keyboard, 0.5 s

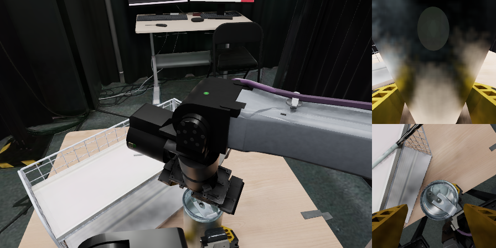R 27 379 292, 7 92 38, 90 10 -42, 91. L 35 549 290, -21 3 98, 98 2 21, 86. Camera 595, 0 60 80, 100 1 0

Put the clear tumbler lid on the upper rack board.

R> a20 f1 s8 i4 q26 j7 x15 L> x27
